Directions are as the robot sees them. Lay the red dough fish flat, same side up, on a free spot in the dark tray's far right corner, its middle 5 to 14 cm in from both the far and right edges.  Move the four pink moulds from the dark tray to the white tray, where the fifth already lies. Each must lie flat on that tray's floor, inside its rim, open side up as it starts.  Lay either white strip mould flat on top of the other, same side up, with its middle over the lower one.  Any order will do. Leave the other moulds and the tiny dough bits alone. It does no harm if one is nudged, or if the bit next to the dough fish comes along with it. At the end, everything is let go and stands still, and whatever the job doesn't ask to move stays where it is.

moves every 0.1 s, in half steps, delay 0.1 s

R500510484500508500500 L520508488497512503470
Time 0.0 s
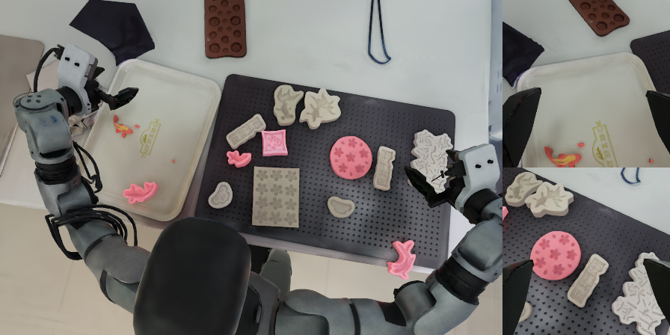C577 R583645288474562573595503532082e567633223 L437648331545560566585496447082e419642270

R501520467500516500500 L538516479495526505470
R493516458506518498493 L556522468494538510482
R490500463511518495493 L561520465495542512500
R493502458511520493500e490534447 L562520463495544512500
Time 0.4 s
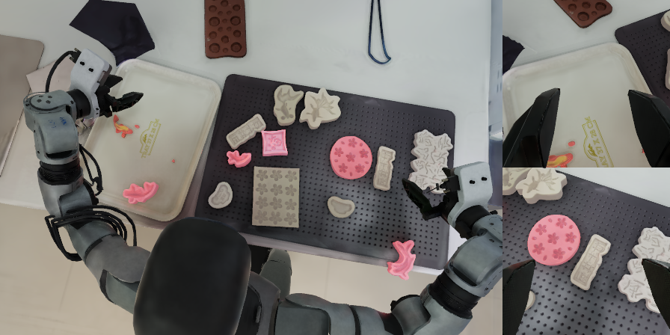C577 R584652281480564574597507521077e567638217 L443651328552564557576496435052e419643270

R498506453508522492500e485534446 L562522463495544512500
R495510452507522494500 L562524463497544513500
R494512454509522495500 L562526463497544513500
R497518451505522495500 L564528462497544511500e501494502
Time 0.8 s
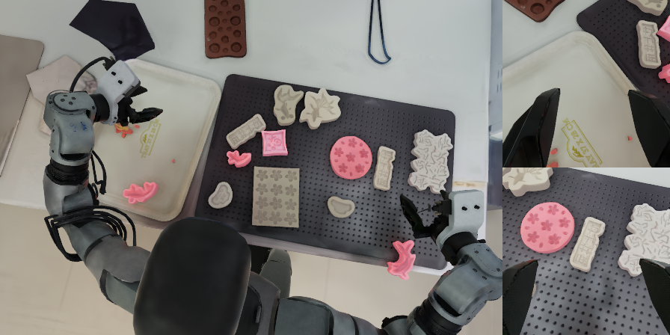C577 R584656272491563577600505507075e564645208 L454655322560569540558498418052e419643270

R499522449504524493500 L565530464497544511500e503492503
R501524448502524491500 L564530462497544511500
R501528448502524493500 L564532462497544511500
R502528448500524494500 L564534462497544511500
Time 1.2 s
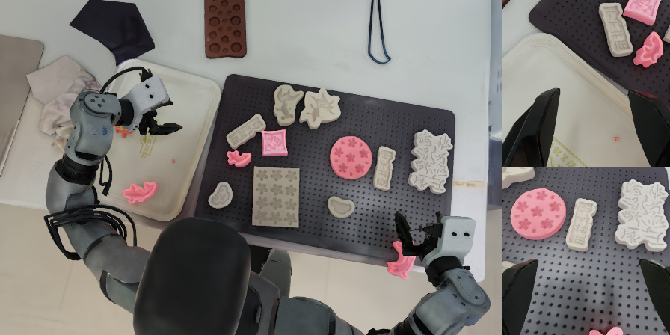C577 R584661263503561579600505492075e559652200 L464661315563575522535499406052e420643271

R502532446500524494500 L562534463499544511500
R502534446498524492500 L561534465499544513500
R500536446498524492500 L559536465502544514500e524496520
R500534446500524492500 L559538465502544514500e527494522
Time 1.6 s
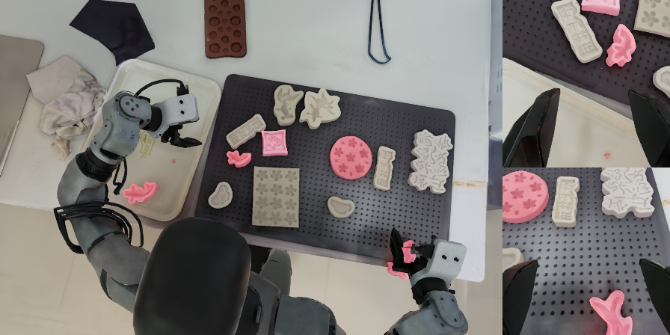C577 R584668254515560578597506477075e550659195 L475667309561579504509498400052e424644274

R500534446500524492500 L557540464501542512500
R501520465498514492500 L539528477500528506500
R501514473498510492500 L533522483502524506500
R501514473498510494500 L532518487504522507500
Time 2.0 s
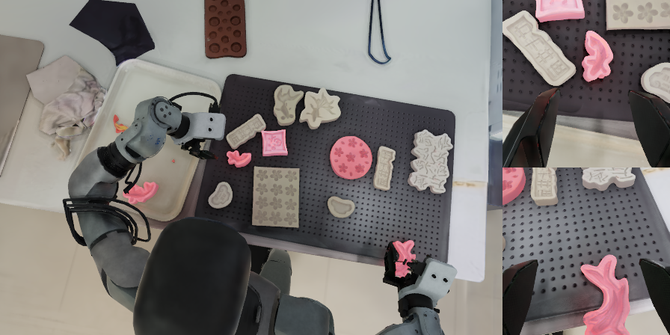C577 R584674246526559576593505464075e541664191 L484674303556583491487498401052e429644277

R500520469497512495500e463502479 L535518484504524507500
R500512477497508495500e474496482 L523514492503516505500
R496510485499504496500 L519510495503512503500e510488508
R493510489499504498500 L519506495504512501500e510486508
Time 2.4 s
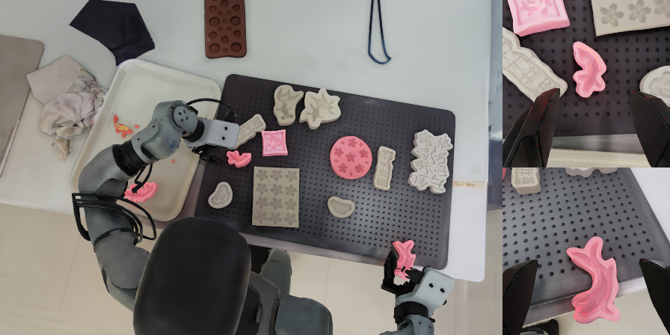C577 R585677241533560573590503457075e537664188 L489677300551585485475498403052e433645279

R494512485 L518506491502512501500
R494510487497504497500 L515508494502510501500
R494508487 L517504495502510501500
R496508486497504497500 L518502497502510501500
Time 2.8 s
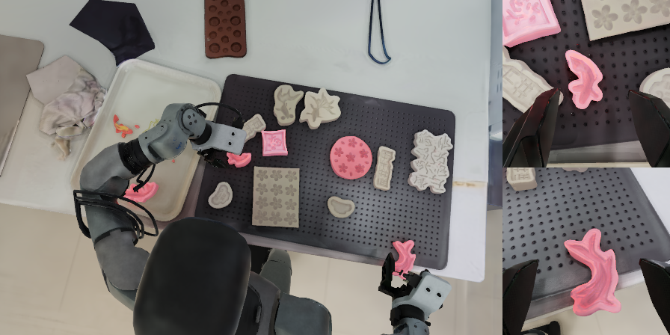C577 R585679239535559573589504454075e534665188 L491679298548586482468498405052e434644280

R496508486497502497500 L516502498504508501500
R495508489 L513500501504506499500
R496504493 L507496502
R497502495 L505494505
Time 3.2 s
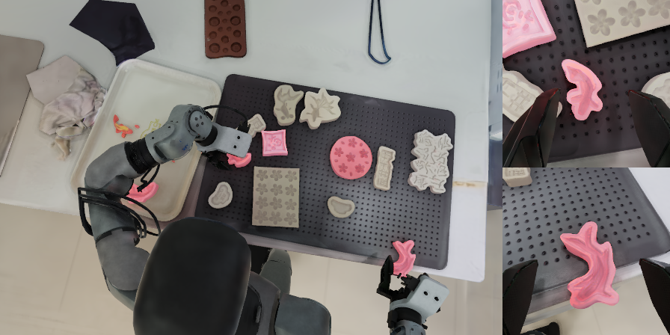C577 R585679238537558573588504452075e531666187 L493681297546586480464498407052e436644281

R497502495 L503494505
R497502495 L503494505
R497502495 L503494505
R497502497 L503494503
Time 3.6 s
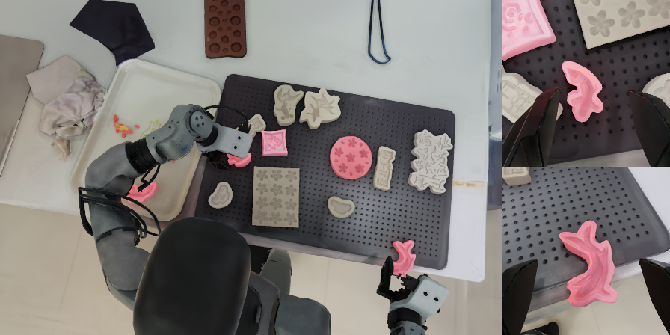C577 R585680237537559572588503452075e531665187 L493681297546586480463498407052e436644281

L503494503
L502496501
L502496501
Le499490502
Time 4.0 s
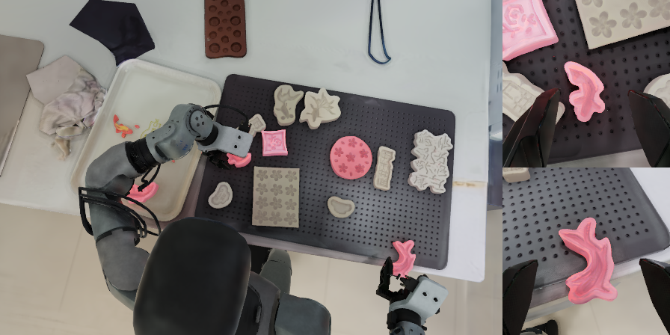C577 R584680237537559572588503452075e531665187 L493680298547586481464499407052e436644281

hold
L497502497
L497506497
L498504499
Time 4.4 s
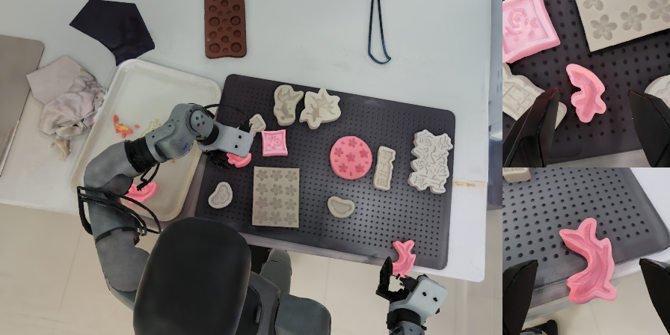C577 R584680237537559572588502453075e531665187 L494679298547586481463500407052e436643281

hold
hold
hold
hold
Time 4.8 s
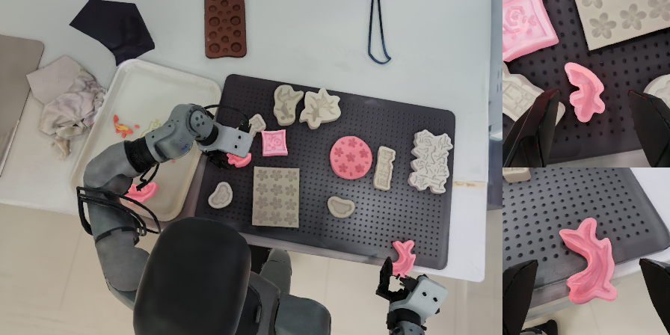C577 R584680237537559572588502453075e531665187 L493680298547586481463499407052e436643281

hold
R503516503 L505514503500496500500
R508532506 L510528506500494500500
R510544508 L511540503498494501500
R513550503499500502500 L511540503501494502500
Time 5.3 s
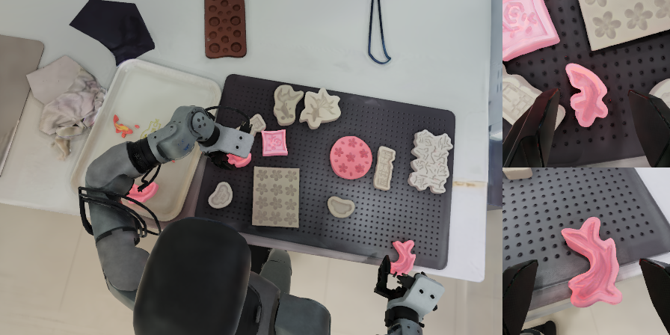C577 R584682238537559572589501454075e530666187 L494683298548586481465499406052e437645281

R509546502 L507538504
R506544500 L505536503
R504530499 L501524502
R504516499 L501510502
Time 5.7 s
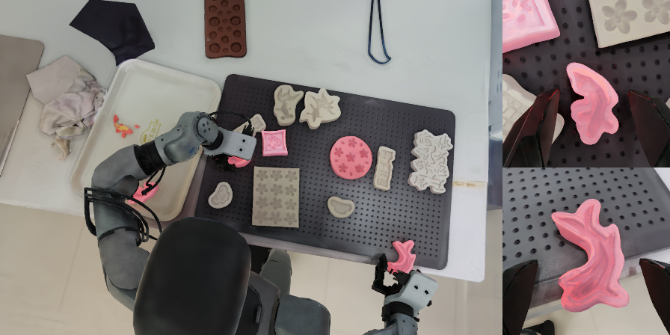C577 R585689238536559572589501454075e528667189 L495689298547586482468498405052e438648281

R504506499
R502506499
R502506499501502502460 L502502499500500500462
R502504499501502502460 L502502499500500500462
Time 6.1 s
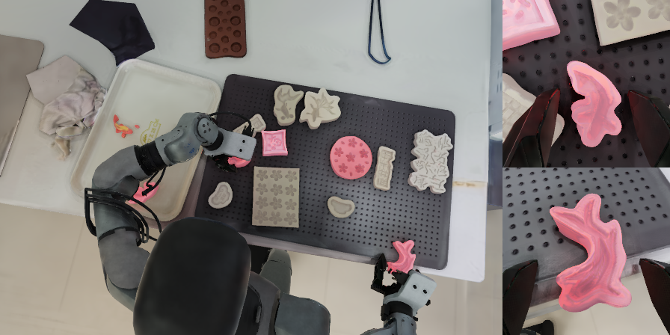C577 R586690238536559572589501454069e528668189 L495690298547586483468499405046e438648281

R501504498501502502462 L502502499500500500475
R502502499500502500480 L502500499500500500484
R502502499500502500481 L500500500500500500484
R499502498500502500481 L499500498500500500484
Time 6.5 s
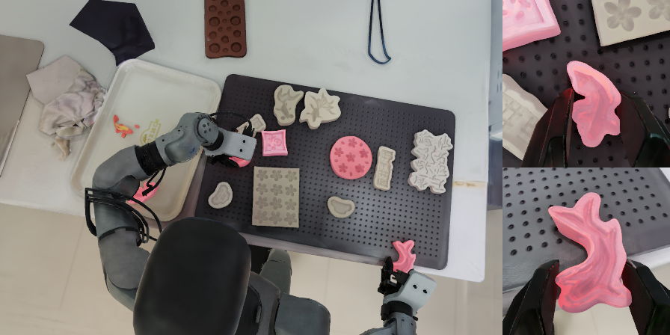C577 R586691239536559572589501454043e528668189 L495690298547586483468499405031e438648281

hold
R499480498 L500478500
R499458498 L499458498
R500438500 L502438499
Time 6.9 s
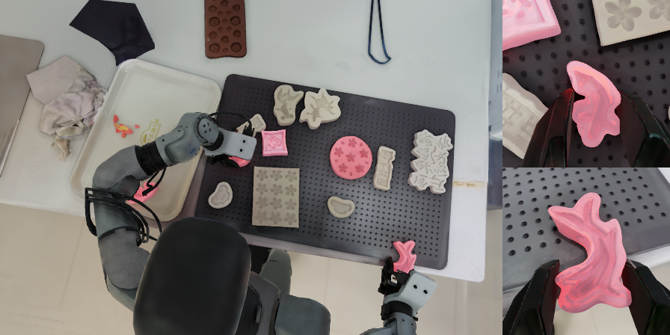C577 R586690238537560571588502452043e529668189 L495689299547587483468499405030e438648281

R496426507503496497490 L501432498
R496448507 L501454498
R495472505 L499476498
R495486505 L499490498
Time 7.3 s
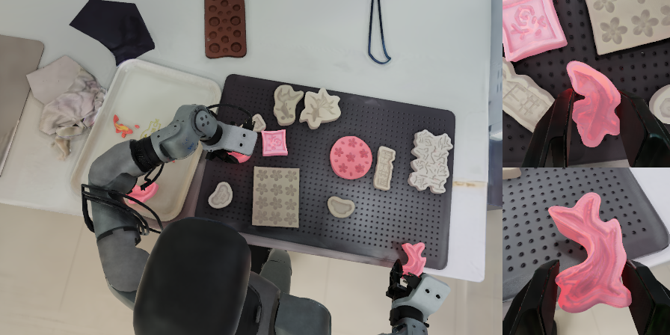C577 R587682237538560570587503451043e532666188 L495681299547587484469499405030e438643282

R496488507501494496490 L500492500
R498488507501494496490 L500492500
R498488507501494496490 L500492500
R497490505501496496490 L502492499
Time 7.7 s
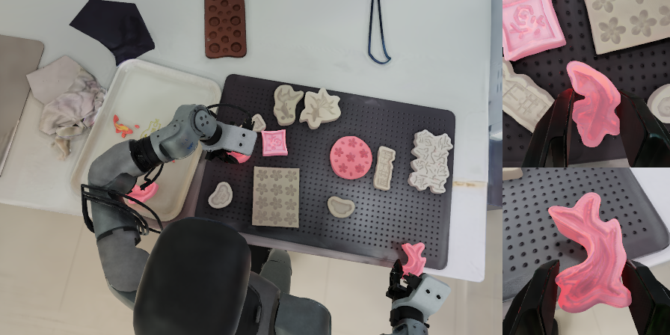C577 R586681237537560571588503452043e533665188 L495680299547587483469499405030e438643282

R499494502 L502494499
L501498502
hold
hold
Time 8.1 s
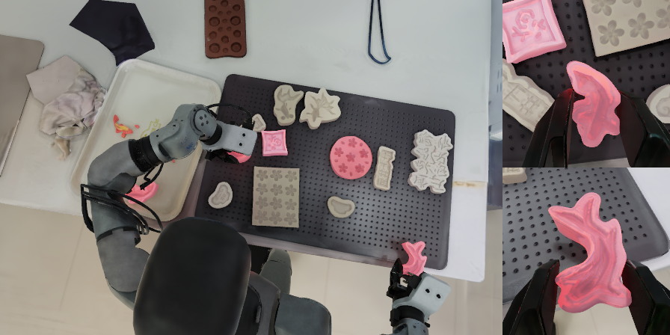C577 R586680238537559571588502453043e533665188 L495679298547586483468499405030e438643282

R476498517500488500490 L480498501500492500490
R450496536500476500490 L461496502500484500490
R446498537500474500490 L463496500500484500490
R441500541501472502490 L466496497500486500490
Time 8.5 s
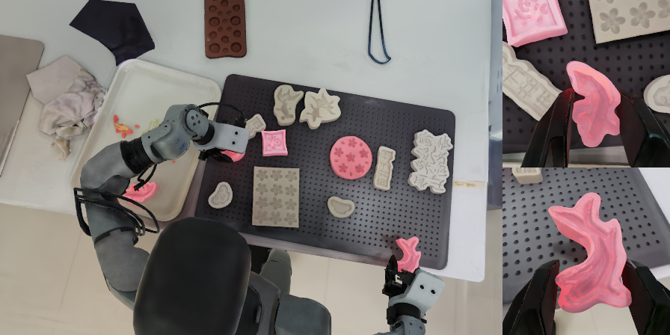C577 R582679241532559574592501460043e532665187 L491679299548587486474499404030e434642280

R435500544501468502490 L462496498500484500490
R435498544501468502490 L458498499500484500490
R433498545501468502490 L460498498499484498490
R430496548501466502490 L456496499499482498490
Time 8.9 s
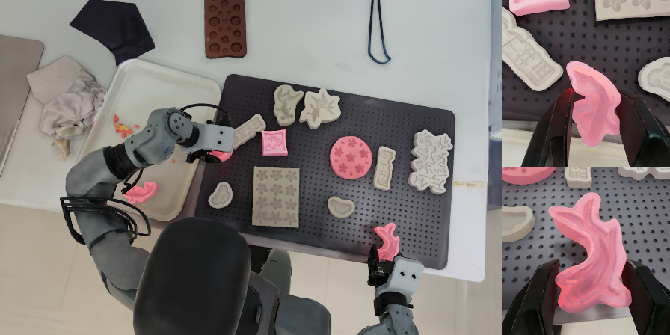C577 R572679248519559579597501476043e532665187 L484678299549587491483499401030e428642277

R433498545499468502490 L459496501499482498490
R432498547499468502490 L458496499500482500490
R428500548501466502490 L454496500500480500490
R433502543501468502490e529486500 L454498500500482500490
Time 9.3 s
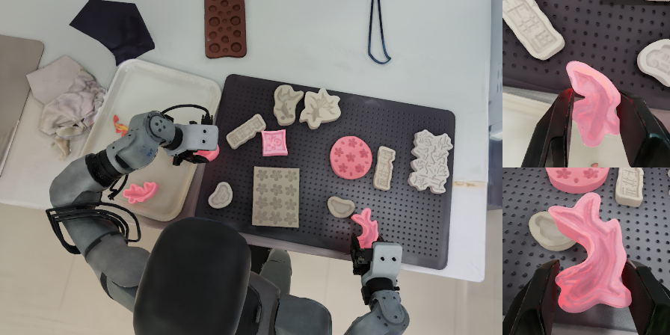C577 R561678255503559580600501496043e535664188 L476677299550587496494499400030e422641273

R431500543501468502490 L456496499499482498490
R422496550502464501490 L456498499499482498490
R424494549503466503490 L459496501500482500490
R424496547503466505490 L459496501500482500490
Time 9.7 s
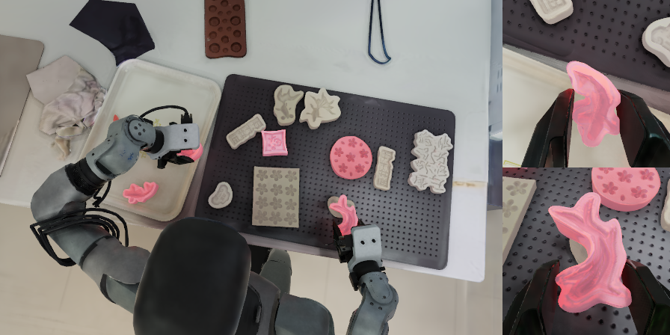C577 R551678263489560579599500514043e543660188 L468677299549587502506499400030e417639267

R422496548503464503490 L455498502499480498490
R428500540501468502490 L455500502499482498490
R427502538499468502490 L457498503501482498490
R425502539499466502490 L453496504502480499490
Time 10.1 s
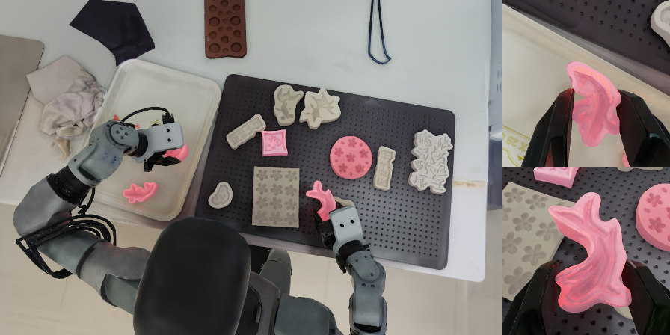C577 R540677271473559576594501533043e551659195 L460677299549587507517499401030e413636262

R431502537498468501490e540496566 L453498504500480500490
R435508536494474502490e536494571 L460496505501482498490
R436510540493478504490 L460498507501482498490
R432510547495478505490 L456498506501480498490
